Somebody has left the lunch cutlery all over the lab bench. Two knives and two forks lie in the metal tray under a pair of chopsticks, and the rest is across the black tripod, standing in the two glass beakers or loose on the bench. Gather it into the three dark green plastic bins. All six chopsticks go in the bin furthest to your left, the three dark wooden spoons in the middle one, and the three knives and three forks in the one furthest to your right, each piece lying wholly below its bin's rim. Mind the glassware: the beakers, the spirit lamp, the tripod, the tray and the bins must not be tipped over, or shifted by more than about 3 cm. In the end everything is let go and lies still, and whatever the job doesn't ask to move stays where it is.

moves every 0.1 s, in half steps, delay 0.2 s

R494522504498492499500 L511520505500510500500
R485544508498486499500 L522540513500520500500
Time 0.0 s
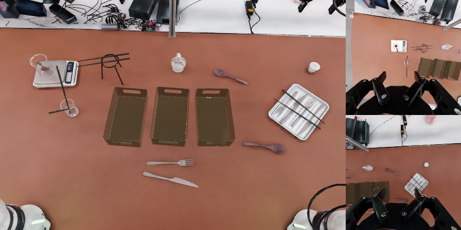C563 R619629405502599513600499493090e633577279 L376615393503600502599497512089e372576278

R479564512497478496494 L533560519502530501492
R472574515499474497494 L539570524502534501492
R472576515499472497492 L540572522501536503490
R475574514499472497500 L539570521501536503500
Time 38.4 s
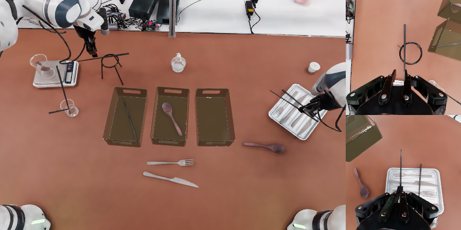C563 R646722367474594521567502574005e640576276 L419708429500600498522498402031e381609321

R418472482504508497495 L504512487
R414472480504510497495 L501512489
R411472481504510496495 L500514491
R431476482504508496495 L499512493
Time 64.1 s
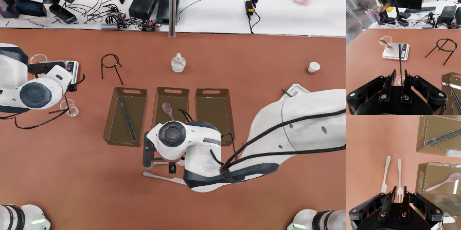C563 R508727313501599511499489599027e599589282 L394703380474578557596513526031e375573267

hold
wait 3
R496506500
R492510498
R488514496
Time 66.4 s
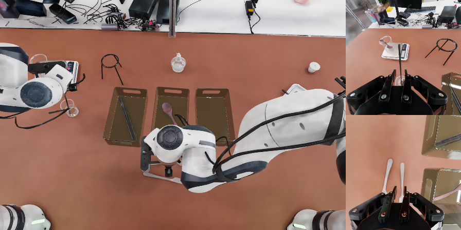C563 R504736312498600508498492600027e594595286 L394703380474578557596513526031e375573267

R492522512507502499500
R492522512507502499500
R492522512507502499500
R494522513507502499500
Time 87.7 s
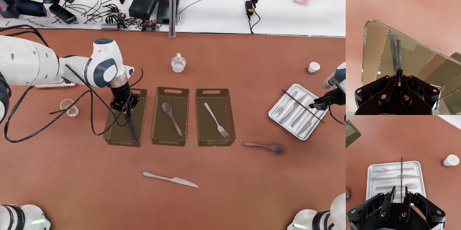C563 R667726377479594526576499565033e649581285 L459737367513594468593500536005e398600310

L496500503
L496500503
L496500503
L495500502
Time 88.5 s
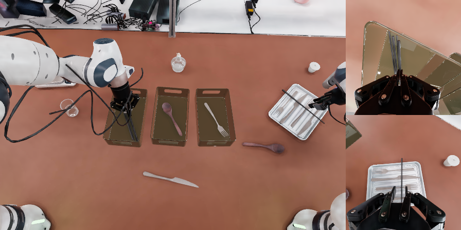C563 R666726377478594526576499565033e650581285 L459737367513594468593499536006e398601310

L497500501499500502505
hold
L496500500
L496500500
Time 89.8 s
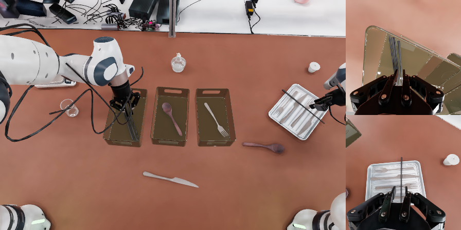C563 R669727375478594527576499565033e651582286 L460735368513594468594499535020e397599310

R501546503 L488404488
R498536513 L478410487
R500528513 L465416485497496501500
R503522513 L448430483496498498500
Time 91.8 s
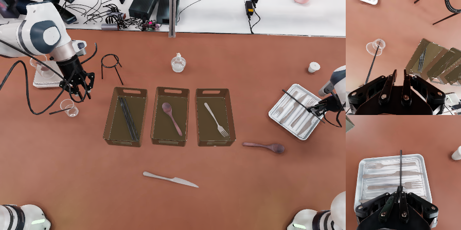C563 R669738376477594527575500566004e655586292 L418703369518590460595494530026e380583294

R494394490497500501496 L436466471495502488500
R495408487 L456472472496500489500
R495436479 L455476473496500489506
R492466471 L454476471496502489506
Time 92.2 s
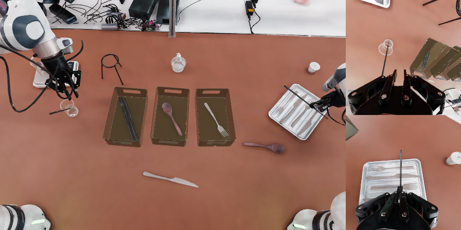C563 R669728379477593527575499567004e653583288 L407700368520589458595492530026e377582293

R491486469 L465480472496502489500
R491494469 L466490474495500491500
R492494471 L469500476495500491500
R493492474 L472506475497500492500
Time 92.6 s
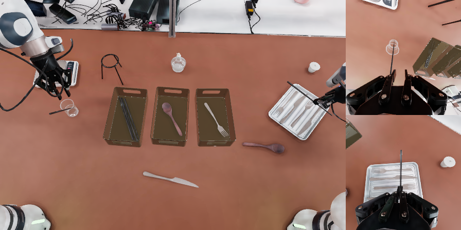C563 R669725378477593527575499566004e651581285 L400698367522588457595490529032e375581292

R494490477 L476508477497502492500
R494490477 L481508480497502492500
R495488479 L485508481497502492500
R495488482 L487510482496500494500
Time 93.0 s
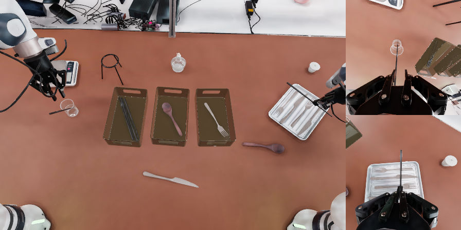C563 R669725377477594527575499566004e651581284 L395699366523587456595489529032e373582292

R495490484 L490510484496500494500
R495490484 L490510484498500495500
R495490484 L488510483498500495500
R495490484 L492506485498500495500
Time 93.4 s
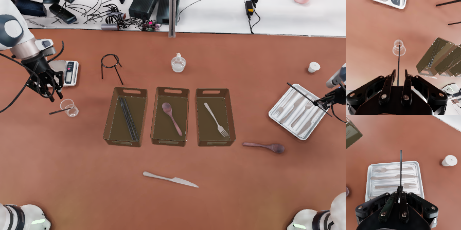C563 R669725377477594526575500566004e650581284 L393701366524586456595488529032e373582293

R495490484 L495504487
R495490484 L500502487
R495492487 L502502487
R498492490 L502500487
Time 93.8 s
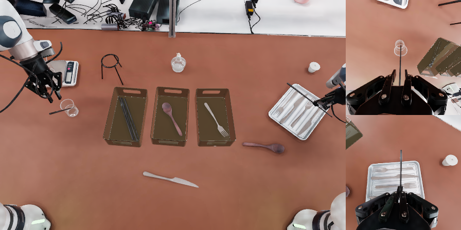C563 R668724376477594526575500566004e650580284 L392701366524586455595488529032e372582293

R498496495 L502500487
L502500487
L502500487
L502500487
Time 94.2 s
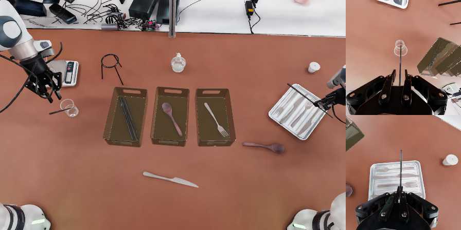C563 R668723375477594526575500566004e649580282 L392701366524586455595488529032e372582293

L504500488
L505498489
L506496492
L506496496
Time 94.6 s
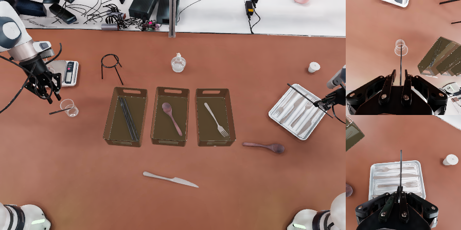C563 R668723375477594525575500566004e649580282 L391702365525586455595487528032e372582293

L506494496
L505494498
L505494498
L505494498
L507494499
L507494499
L505494498
L504494497
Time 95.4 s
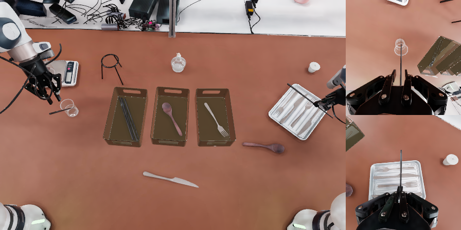C563 R668723375477594525575501566004e649580282 L392702364525585454595487528032e372582293

L504494497
L504494497
L504494497
L504494497
L504494497
L501496498
hold
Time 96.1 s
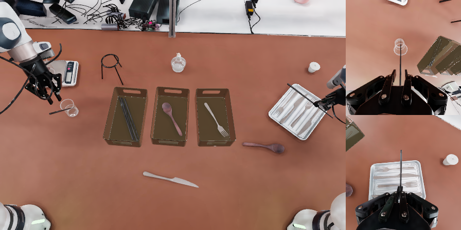C563 R668723375477594525575501566004e649580282 L392702364526585455595486529032e372582293

hold
hold
hold
hold
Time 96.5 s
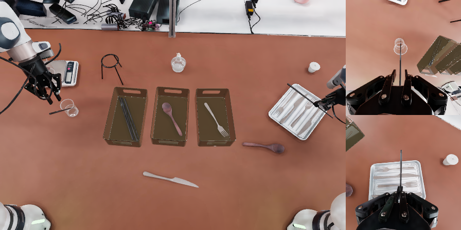C563 R668723375477594525575501566004e649580282 L392701364526585455595486529032e372582292

R476498499500502500496 L504518497
R453494497 L504534493504498500500
R431490495501504498496 L505546489
R421484492 L506552487
R419478489504506497496 L505544489
R421474488505508498496 L506538492
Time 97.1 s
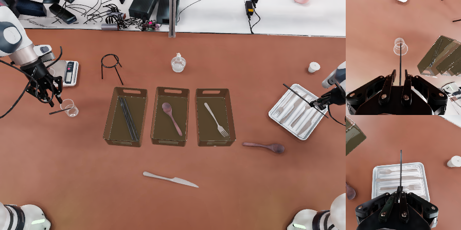C563 R660724375476594524575502566004e647579282 L393706362526586456595486530032e372582292

R425474485505508498496 L506532496
R425474485505508498496 L507528499
R420474485504508497496 L506526501
R414474484504510496496 L505526503
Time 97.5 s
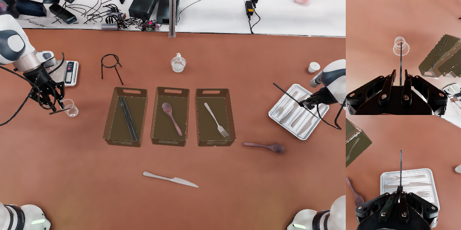C563 R648722374477594524576502565004e642578279 L393710359527586456594486530032e372582292

R410474484504510496496 L505526503
R431476486506508496496 L504522504
R438478485506506496496 L505518507
R442478487505506498496 L505516509
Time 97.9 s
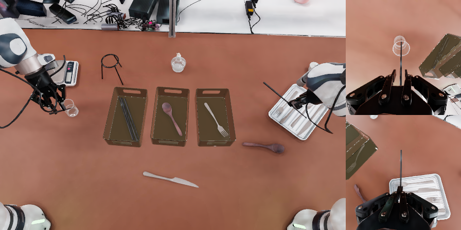C563 R634719373478594525578502562004e638576276 L394712358527586456594486530032e372582292

R437478487504508497496 L504514511502500501468
R430478488504508497496 L504514511502500501468
R421476488504508496496 L502514510502500501471
R418476486504506496496 L502514510502500501481
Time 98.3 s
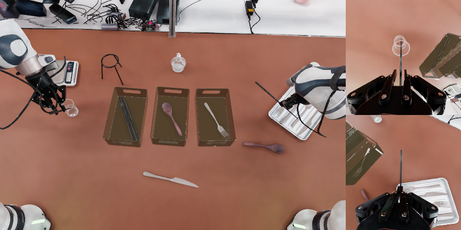C563 R624718372478594525580502561004e635575274 L394712358527586456594486530019e372582292

R413476486504506496496 L502514510502500501490
R437478487506506496496 L502514510502500501494
R443480490505506498496 L502514510502500501494
R445482489505506498496 L501514512502500501494
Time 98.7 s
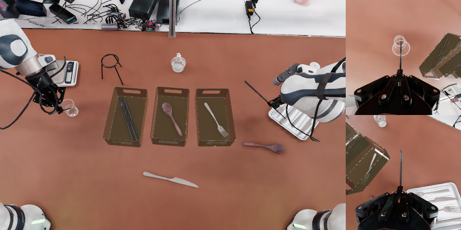C563 R610715371479594526581502559004e632575272 L394712358527586456594486530006e372582292

R442482491504506497496 L504486497
R437482491504506496496 L504460482498502499494
R453484492506504496496 L505456480
R450484493505504498496 L504430473
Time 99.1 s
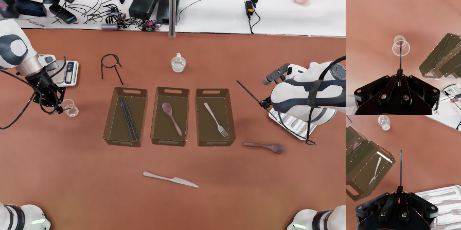C563 R600714369480595526582502557004e630575270 L394712358527586456594486530006e372581291

R445486493505506498496 L503410466
R436486493505506498496 L503394462
R427486495505506498496 L502388459
R422486495504506500496 L500414464
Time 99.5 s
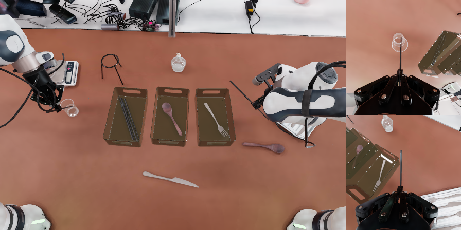C563 R592713368482595526583501556004e629575270 L395704356527586456595485528006e373579287

R419488498505506503496 L499444470
R417490501505506503496 L497468474496496503494
R415492505505504503496 L497482479494496504494
R408496506503504504496 L496488485496496503494
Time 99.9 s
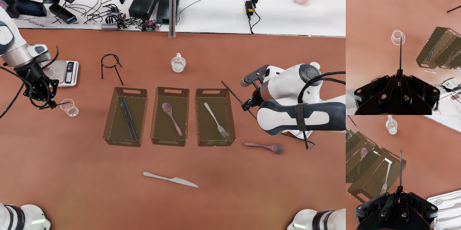C563 R581711366483595528584499554004e627575270 L395694354527586457595484528006e373576280

R401500507502506505496 L496490489
R398502508502506505496 L497488492
R418504508500506504496 L497488492
R418504508 L496486494
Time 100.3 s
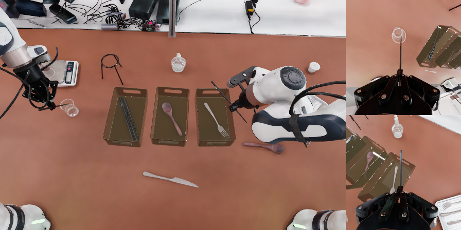C563 R567710364484594529585498552004e626576272 L395694353527586456595485528006e373576279

R415504509499506502496 L496488494
R404502508 L498488495
R420502509 L496488494
R422502508499504502496 L498488495
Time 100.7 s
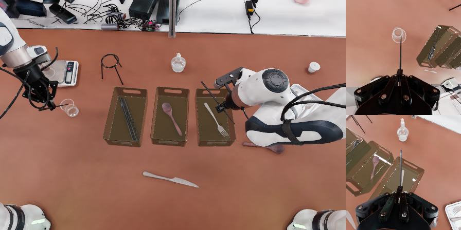C563 R556710363484594530587499550004e623577275 L395694353527586456595485528006e373576279

R424504509 L498488495
R414504507500506500496 L498488495
R403504506 L498488495
R395504504499506502496 L498488495
